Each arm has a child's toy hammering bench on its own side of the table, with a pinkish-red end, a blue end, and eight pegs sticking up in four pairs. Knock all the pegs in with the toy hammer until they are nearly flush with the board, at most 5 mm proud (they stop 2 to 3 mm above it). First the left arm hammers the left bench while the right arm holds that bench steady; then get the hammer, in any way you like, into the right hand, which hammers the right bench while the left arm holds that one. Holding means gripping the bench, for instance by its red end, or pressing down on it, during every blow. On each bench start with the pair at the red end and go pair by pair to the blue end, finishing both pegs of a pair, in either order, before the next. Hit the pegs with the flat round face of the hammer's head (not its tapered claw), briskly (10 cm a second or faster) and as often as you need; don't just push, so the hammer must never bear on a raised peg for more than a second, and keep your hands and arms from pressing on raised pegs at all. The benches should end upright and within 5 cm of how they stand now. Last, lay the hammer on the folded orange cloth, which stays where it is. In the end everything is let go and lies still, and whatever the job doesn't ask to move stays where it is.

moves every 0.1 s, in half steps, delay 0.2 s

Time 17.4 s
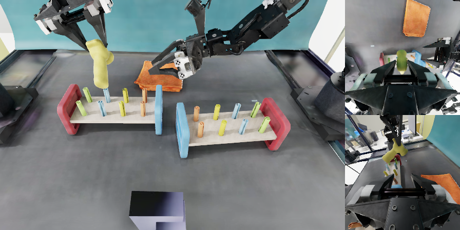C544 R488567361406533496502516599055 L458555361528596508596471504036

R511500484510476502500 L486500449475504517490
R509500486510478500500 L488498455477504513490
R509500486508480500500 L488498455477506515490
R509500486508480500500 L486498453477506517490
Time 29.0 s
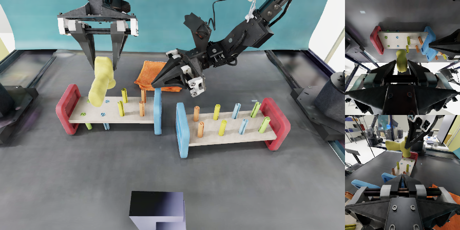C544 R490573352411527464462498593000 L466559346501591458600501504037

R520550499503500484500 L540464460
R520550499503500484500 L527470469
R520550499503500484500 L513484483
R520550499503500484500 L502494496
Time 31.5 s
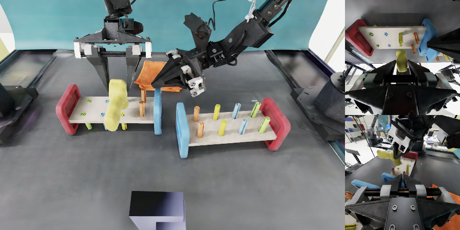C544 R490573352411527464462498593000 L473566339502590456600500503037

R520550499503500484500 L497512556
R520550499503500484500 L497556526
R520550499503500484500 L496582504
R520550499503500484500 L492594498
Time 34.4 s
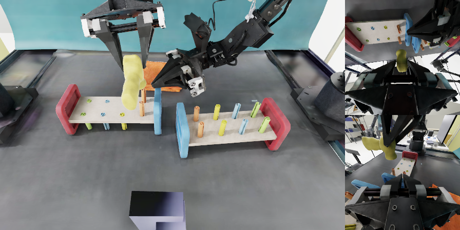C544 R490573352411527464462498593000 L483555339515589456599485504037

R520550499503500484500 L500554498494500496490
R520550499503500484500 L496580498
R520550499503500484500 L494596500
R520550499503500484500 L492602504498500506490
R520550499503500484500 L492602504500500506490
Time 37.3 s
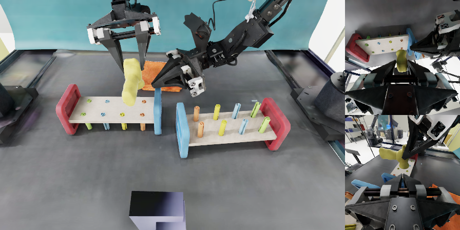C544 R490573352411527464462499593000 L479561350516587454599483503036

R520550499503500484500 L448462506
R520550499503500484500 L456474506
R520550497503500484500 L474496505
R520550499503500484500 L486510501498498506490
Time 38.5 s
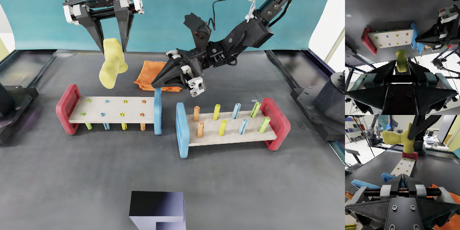C544 R490573352411527464462499593000 L471552351517587454599483504036

R520550499503500484500
R520550499503500484500
R520550499503500484500
R520550499503500484500
R514522499502500490540 L502502498498506502490
R508492498502500494540 L502504498496512504490
R504464494500498498540 L506500498494514504490
R503460486502496502523 L510494500496512500490
R499458468516500499509 L512492501492518502490
R498458450532504491500 L514494499488526505490
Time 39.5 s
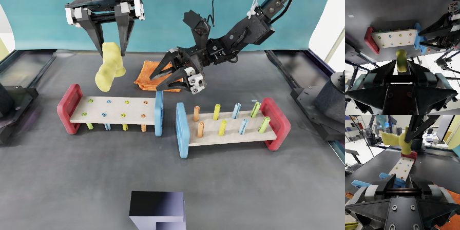C544 R490572353411529465463500593047 L470554350511586451599487499036

R499464430541504486500 L516494497486530507490
R501474426543504484500 L516494497486530507490
R501478430541504482500 L516494499488528505490
R499476436541504480500 L514496497488526505490
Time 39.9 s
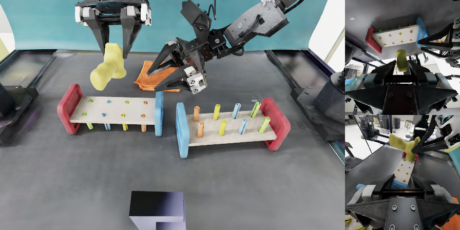C544 R489568346412540474466486593052 L471555350498583444599492485036

R497472438539500478500 L514498495486526505490
R495472438537496476500 L516498495486528507490
R492468454531496479500 L516500493486528507490
R496470464519494481500 L512496491490518504490
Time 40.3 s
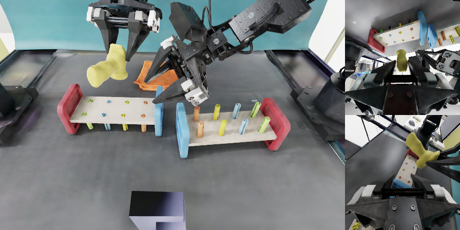C544 R489566335419558487464468587052 L473556350485577438596496471036

R498470464513494475500 L513498489490518504490
R496468466513490469500 L519500481490522504490
R496468462516484463500 L521506475488526507490
R497468470514482461500 L524510461490526508490
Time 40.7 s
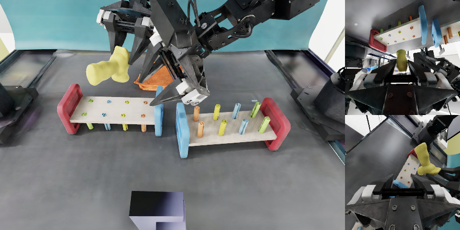C544 R488563330429570494455461580052 L474558350474571435592499461036

R497466480512484458500 L522510455492526508490
R495466488510484458500 L522510449492522506490
R494464494508486456500 L524510445494520506490
R492466498506488460500 L524508447494516506490
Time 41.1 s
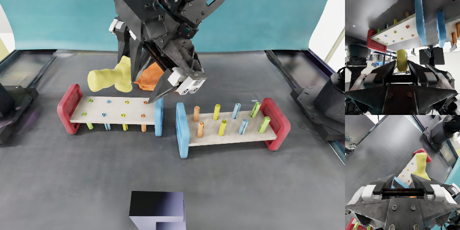C544 R487558325449586494438468572052 L477561345460565435586503449036

R492470504506490464500 L522502451496512504490
R492476504505492472500 L520498459496508504490
R496480504505494484500 L515492473
R498484502503496486500 L511490476
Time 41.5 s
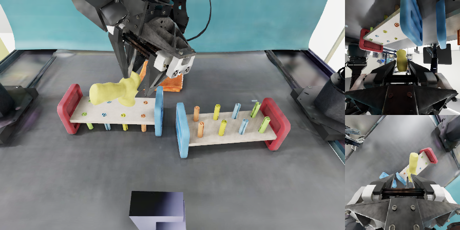C544 R485555324471596495427482566052 L481565337451561437581505442036

R498484502503496488500 L511488476498504498490
R498484504503496488500 L511486474
R498486506503496488500 L511486472498504498490
R498486504502496490500 L509486474
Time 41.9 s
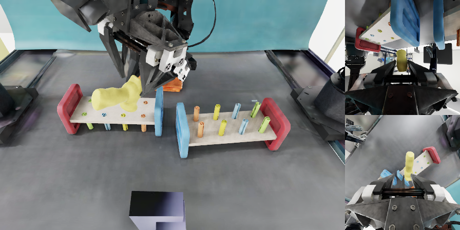C544 R484554324481598496424488564052 L482566334450559437581506441036

R498484504502498490500 L511486476498504498490
R500484502502498492500 L509486476
R502484504 L507486482
R502484502 L505484486
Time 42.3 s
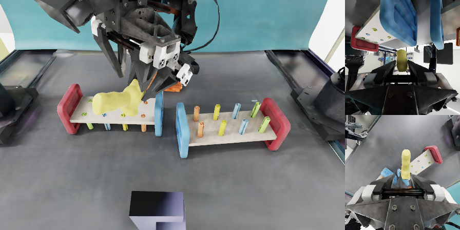C544 R483554325488599496423493563052 L483566331448558437580507441036

R502486502 L504484490
R502486502 L504484492
R502486502 L504486492
R502488502 L504486492
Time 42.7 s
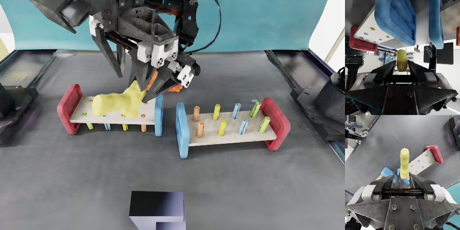C544 R483553325489599497423494563052 L484566330448558437580507440036

R502490502 L502488492
R502492502 L502490496
R502492502 L500490498
R502492502 L500494500
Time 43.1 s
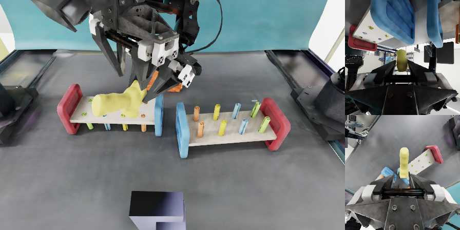C544 R483553325490599497422494563052 L484565329448558437580506440036

R502492500 L500494500
R502492500 L500494500
R502494500 L500494500
L500494500
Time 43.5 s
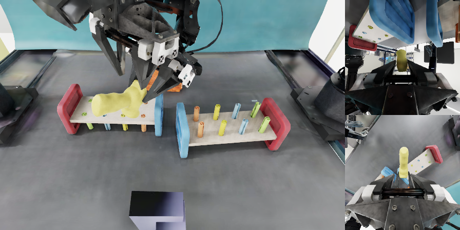C544 R483553325489599497422494563052 L484565329448558437579506440036

hold
hold
hold
hold
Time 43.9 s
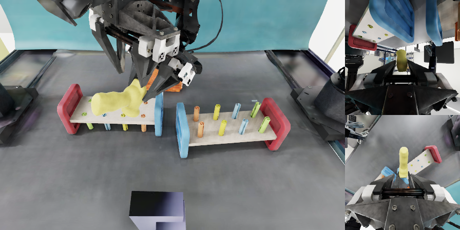C544 R483552325489599497422493563052 L484564329448558437580506440036

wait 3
R496518500
R492534502502500500500
R490540504
R494530502
R496530502
R496532502
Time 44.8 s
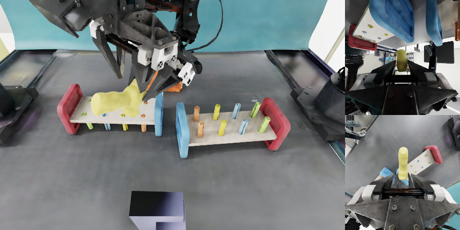C544 R483555325488599497422492563052 L484564329448558437580506440036

R496534502
R496534502502500498500
R496536502
R496536504
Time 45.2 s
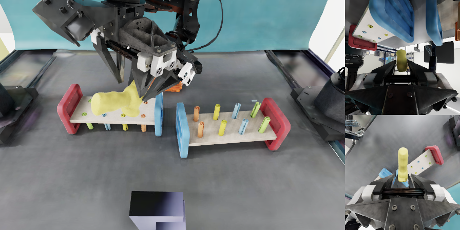C544 R482558325487599497422492563052 L484564329448558437580506440036

R496534502
R498530500
R498526500
R498524502
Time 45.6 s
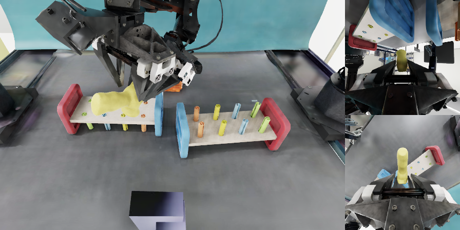C544 R482560326486599498423491563052 L484564329448558437580506440036

R498524502
R498524500
R498524502
R500518500
R500508500
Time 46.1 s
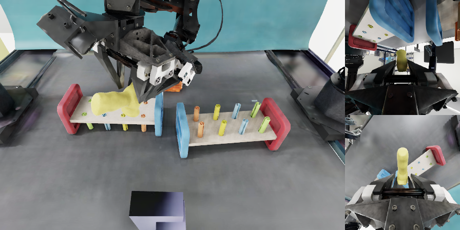C544 R482561326487599498423491563052 L484564329448558437580506440036

R500506502
R500504502
hold
hold
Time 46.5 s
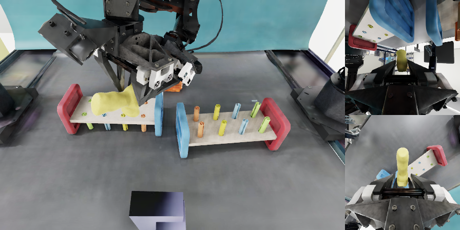C544 R481563326488599498422492563052 L484564329448558437580506440036

hold
R500500500500500500460
R500500500502500500460
R500500500500500500462
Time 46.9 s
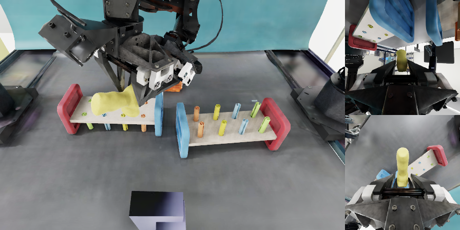C544 R481563326488599498422492563045 L484564329448558437580506440036

R502500500500500500464
R502500500500500500464
R500500500500500500464
hold
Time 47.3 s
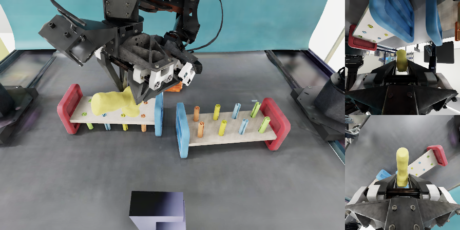C544 R481563326488599498422492563037 L484564329448558437580506440036

hold
hold
hold
L500500500500500502518
L500500500500500502518
L500502500500500502516
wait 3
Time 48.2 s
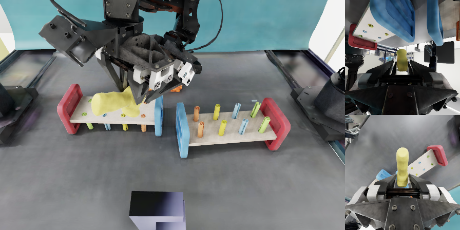C544 R481563326488599498422492563037 L484564329448558437579506439053

hold
L513488517
L525474531
R508498498502498498490 L532466541
